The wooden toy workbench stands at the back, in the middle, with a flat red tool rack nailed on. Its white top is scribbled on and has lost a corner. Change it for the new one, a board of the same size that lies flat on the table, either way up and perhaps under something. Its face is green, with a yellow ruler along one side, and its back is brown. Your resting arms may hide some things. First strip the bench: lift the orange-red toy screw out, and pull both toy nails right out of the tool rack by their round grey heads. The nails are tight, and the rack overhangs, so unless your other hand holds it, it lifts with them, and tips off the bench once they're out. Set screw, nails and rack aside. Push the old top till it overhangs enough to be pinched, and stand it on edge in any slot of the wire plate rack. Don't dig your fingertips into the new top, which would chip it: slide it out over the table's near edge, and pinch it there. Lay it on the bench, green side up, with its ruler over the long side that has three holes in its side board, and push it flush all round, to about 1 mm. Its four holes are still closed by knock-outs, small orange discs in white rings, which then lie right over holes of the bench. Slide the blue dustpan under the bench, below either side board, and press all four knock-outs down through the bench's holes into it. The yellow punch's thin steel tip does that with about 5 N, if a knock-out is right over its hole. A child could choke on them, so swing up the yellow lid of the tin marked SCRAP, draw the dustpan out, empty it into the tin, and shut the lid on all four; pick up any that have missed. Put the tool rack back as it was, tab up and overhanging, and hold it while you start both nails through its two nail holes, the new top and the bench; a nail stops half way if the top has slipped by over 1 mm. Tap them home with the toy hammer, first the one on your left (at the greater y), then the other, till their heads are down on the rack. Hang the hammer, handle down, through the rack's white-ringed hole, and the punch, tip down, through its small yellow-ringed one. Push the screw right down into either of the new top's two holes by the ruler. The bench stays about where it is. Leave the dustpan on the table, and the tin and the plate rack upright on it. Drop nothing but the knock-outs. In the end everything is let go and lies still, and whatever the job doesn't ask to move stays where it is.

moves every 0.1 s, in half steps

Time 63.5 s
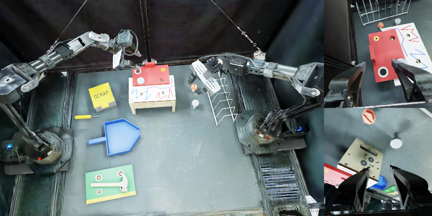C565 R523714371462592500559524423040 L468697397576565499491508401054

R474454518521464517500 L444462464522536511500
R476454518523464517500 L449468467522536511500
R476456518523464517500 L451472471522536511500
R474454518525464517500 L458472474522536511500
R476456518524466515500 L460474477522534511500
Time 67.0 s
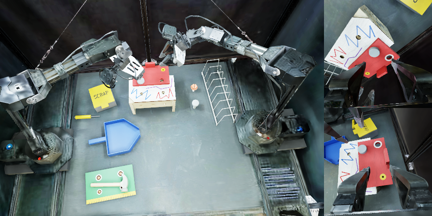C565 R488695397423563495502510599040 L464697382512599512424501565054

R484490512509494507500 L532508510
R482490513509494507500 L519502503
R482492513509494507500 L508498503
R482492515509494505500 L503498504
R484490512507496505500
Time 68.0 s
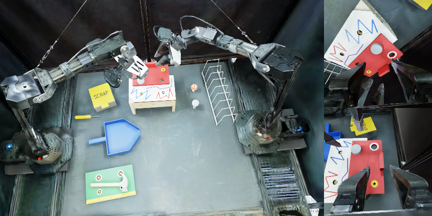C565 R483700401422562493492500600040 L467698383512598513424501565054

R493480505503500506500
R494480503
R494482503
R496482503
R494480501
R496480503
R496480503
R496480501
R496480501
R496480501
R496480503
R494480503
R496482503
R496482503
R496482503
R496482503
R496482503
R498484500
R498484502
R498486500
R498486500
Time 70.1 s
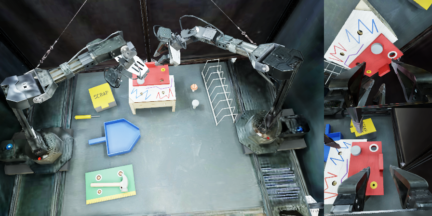C565 R482699401421562493492500600040 L468698383512598513424500565054

R498486500
R498486502
R498486502
R498490502
R498494500
R500494498
R500496498
R502496498
R501496496
R502496498
R502496498
R502496498
R502496498
R502496498
R502496498
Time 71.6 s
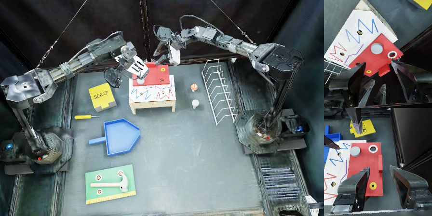C565 R482699401421561494492499600040 L468698383512598513424500565054

R502496498
hold
hold
hold
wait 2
R490520503 L502520500
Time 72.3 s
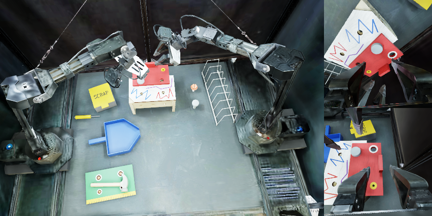C565 R482698401420560494492499600040 L468698383512598513424501565054

R484536502500502498500 L502536498
R480548501 L499546496
R479550495 L495546495
R478540491 L495544495
R480534489 L495540495
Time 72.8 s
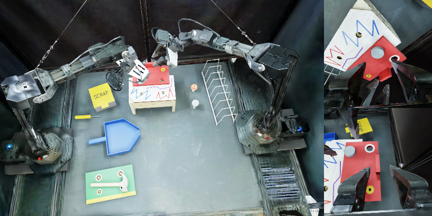C565 R480704403421561496494498600040 L468704383513598514424501565054

R480528491 L495536495
R485522492 L495530495
R483518492 L495528495
R481516493 L495526495
R477516493 L495528495
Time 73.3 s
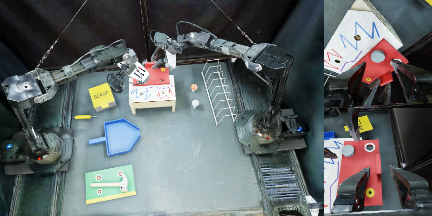C565 R478707402421561496494499600040 L468708383513598514424501565054

R477514493 L495528495
R479508493 L495524495
R483506494 L495518495
R485504494 L493516493
R487504494 L493514493
R487504496 L493514493
R487504494 L493514493
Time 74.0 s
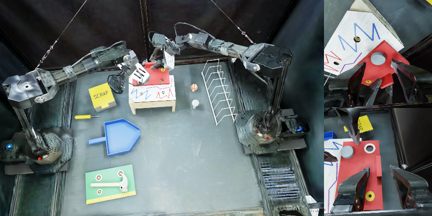C565 R477708402421561496494499600040 L468709383513598514424501565054

R487504494 L495514495
R487504494 L495510495
R487504494 L495512495
R491502495 L495514495
R495502497 L495512495
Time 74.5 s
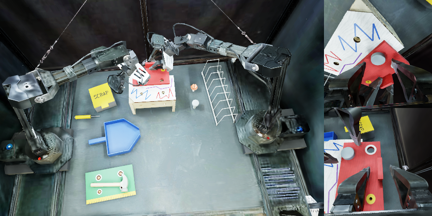C565 R476708402421561495493499600040 L468709383513598514424501565054

L495512495
L495514495
L495510495
L495508497
L498504498
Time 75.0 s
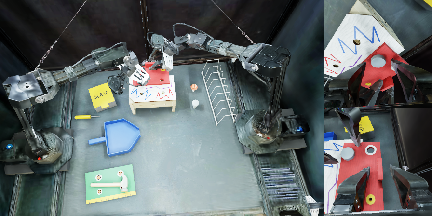C565 R475708402421561495493499600040 L468711382512598513424501565054

hold
hold
hold
R500500500500500500460 L500502498498502500460
R500500500500500500460 L500502498498502500460
R500500500500500500475 L498500500500500500460
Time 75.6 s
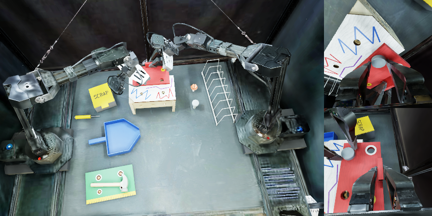C565 R475708402421561495493499600010 L468711382512598513424501565032

R502502502500500500491 L500500500500500500469
R502502502500500500492 L498500500500500500469
R500502502500500500492 L498500500500502500469
hold
hold
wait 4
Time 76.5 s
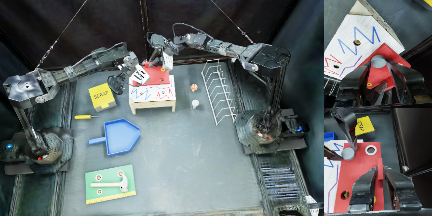C565 R475708401421561495493499600010 L468711382512598513425501566032

L500482500
L500464500
L500448500
R505502503 L504436501
R505502503 L504428501
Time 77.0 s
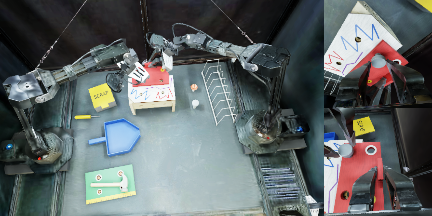C565 R475708401421561494492499600010 L467706382510599511425500566032

R505502503 L507424503
R505502503 L497424494503500493490
R505502503 L488424484505502491490
R505502503 L467418466506500489490
R505502503 L448414451506500489490
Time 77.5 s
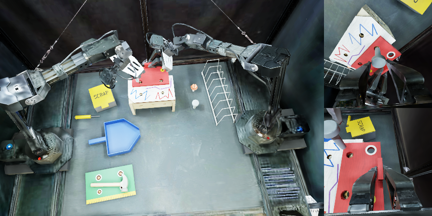C565 R475708401421561494492499600010 L463693378513598513425501566032

R505502503 L449434455503484490490
R505502503 L455454466498468488490
R505502503 L467476479494458489490
R505502503 L474482488494456489490
R505502503 L479488493494456489490
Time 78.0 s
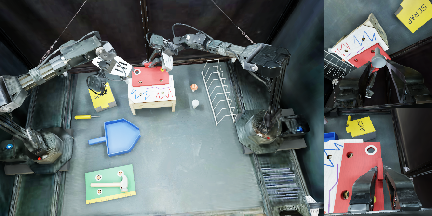C565 R475708401421561494492499600010 L454686372516598514411509544032

R505502503 L481488493494456489490
L483488494494456489490
L483492496492456489490
L486494500492456489490
L484496502492456489490
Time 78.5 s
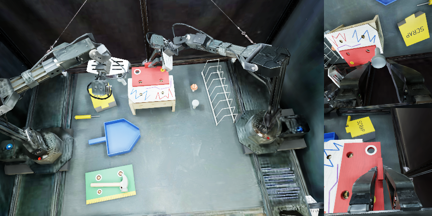C565 R475708401421561494492500600010 L451685370518597514402517511032

L482496505492454489490
L481496507490452489490
L483496509491454491490
L483498510493454491490
L483500509493454491490
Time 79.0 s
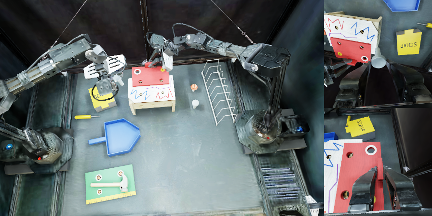C565 R475708401421561494493500600010 L447685370519597514405522476031

L485500508492452489490
L485500510490452489490
L486502512491454491490
L486502512491454491490
L488502512491454491490
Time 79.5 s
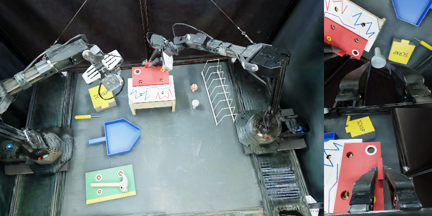C565 R475708401421561494493500600010 L444687370519597513421524443031

L488502512491454491490
L488504512491452491490
L488502512491452491490
L488502514493452491490
L488504514491454491490
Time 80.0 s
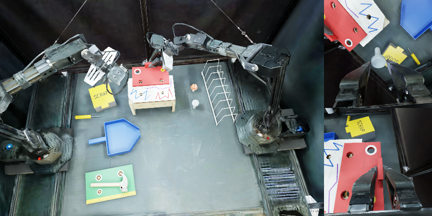C565 R475708401421561494493500600010 L442688371519597513447521418031

L490504514491454491490
L490504516491452491490
L490506516493452493490
L490508516491454493490
L490508516491454493490
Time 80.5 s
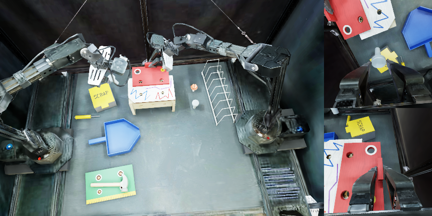C565 R475708401421561494493500600010 L440690373519597512480516403031

L490508518491452493490
L493510519491452493490
L493514519491454493490
L492516517489454495490
L493516519489452495490
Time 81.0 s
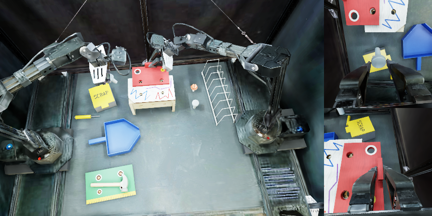C565 R475708401421561494493500600010 L438692375519597512515509402031

L493516519489452495490
L496510517493470497490
L498506512498486498490
L499504510
L501504510
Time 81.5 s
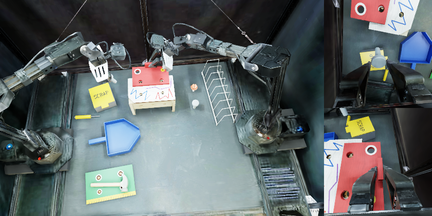C565 R475708401421561494493500600010 L437693376519598511530505405031

L499504510
L499504510
L499502510
L499502510
L499502510
L499502510
L499502510
L501502508
L503500506
L503498504
L503498504
L503498504
L503498504
L500498502
L500496502
L500498502
L500498502
L500498502
L500498502
L500498502
L500498502
L499502506498484498490
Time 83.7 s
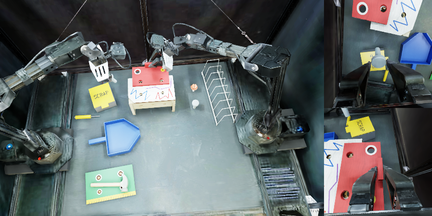C565 R475708401421561494493500600010 L437694376519598511532505405031

L497506508493468497490
L496510513491458495490
L496512513489458495490
L495514511489458495490
L495514511491458495490
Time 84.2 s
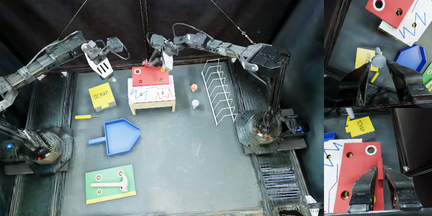C565 R475708401421561494493500600010 L436696379518598510562497422031

L498512512492458497490
L495516511490458497490
L495516511490458497490
L496514513492458497490
L498514512492456497490
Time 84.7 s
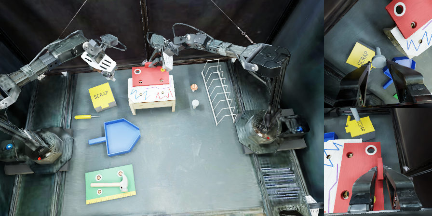C565 R475708401421561494493500600010 L435699381517598509583490445031

L498514512490456497490
L498516512490458497490
L498514514491458495490
L498512516491458495490
L498512516492458497490
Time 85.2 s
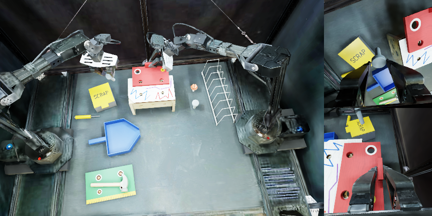C565 R475708401421561494493500600010 L434703384516598506597485483031

L498514514492458497490
L500512516492458497490
L501512518492458497490
L501512518492458497490
L503512518492458497490
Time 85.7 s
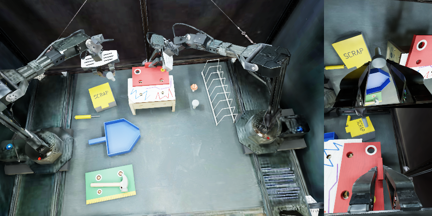C565 R475708401421561494493500600010 L434707387516599504597483519031

L503512518492458497490
L503512520494458499490
L503512520494458499490
L505514520492458499490
L503514520492458497490
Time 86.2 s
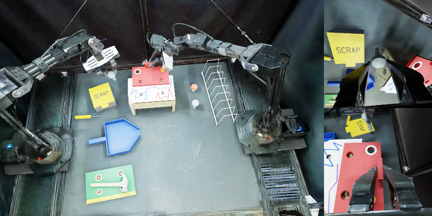C565 R475708401421561494493500600010 L435711390515599503584486553031

L503514522492458497490
L505514521494458499490
L507512521494458499490
L509512521494458499490
L507514523493458497490
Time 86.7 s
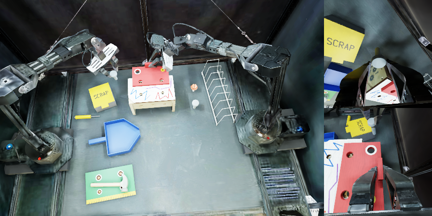C565 R475708401421561494493500600010 L436715395516599501560489579031

L507514523493458497490
L509514523492458497490
L512514525492458499490
L512514525492458499490
L514514524494458499490
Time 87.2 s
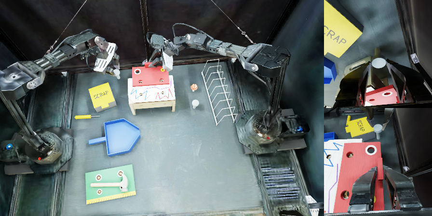C565 R475708401421561494493500600010 L438720400516599500528495596031

L514514526493458497490
L516514526495460497490
L518514526493462497490
L518512524494464499490
L512524516496476499490
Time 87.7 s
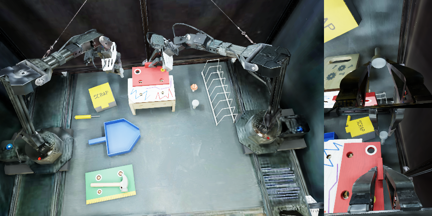C565 R475708401421561494493500600010 L441724405517599500497500600031

L507534509498486498490
L503528506500494500490
L498528500
L495528495
L497526492
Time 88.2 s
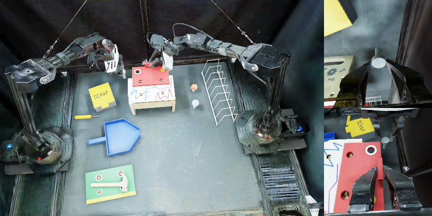C565 R475708401421561494493500600010 L443730407518598501492500600031

L495524493
L495520493
L495518491
L495520491
L495520491
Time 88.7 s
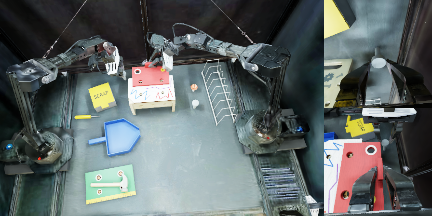C565 R475708401421561494493500600010 L443734407518598502492500600031

L495514491
L495508493
L495504493
L495504493
L495502493
L495502493
L495502493
L495502493
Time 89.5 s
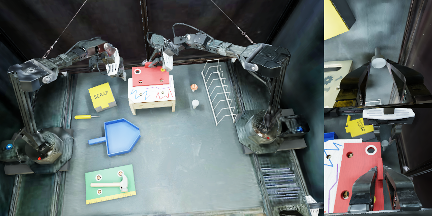C565 R475708401421561494493500600010 L443735407518598501492500600031

L497500494
L499500494
L499500494
L497500494
L499500494
L497500494
L499500494
L499500494
L497500494
L499500494
L499500494
L499500494
L497500494
L497500494
L499498496
L499498496
L499500494
L499500494
R498478500 L497500494500500500524
R500462500 L499500494500500500524
R499434496500508500492 L499498496500500500520
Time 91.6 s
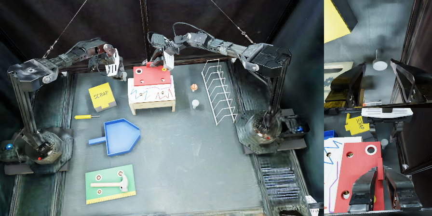C565 R477708402423563495494500600010 L442736406517598500492501600052

R495406491501516504492 L502494498
R484406486503512508492 L502492500
R490406471503516510492 L502492500
R495408452501524508492 L500494500
R498412444501522508492 L502492502
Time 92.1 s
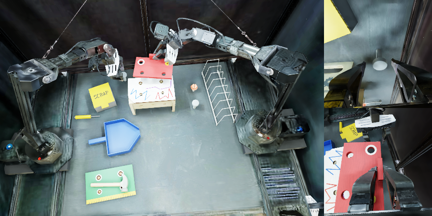C565 R481695403424564508510500600010 L442736406517598500492501600054

R508430432501524508492 L502478502
R522442428501528506492 L502466500
R519452433501522506492 L502460502
R522462428503522506492 L505448507
R530472425503526506492 L507442509506500497500
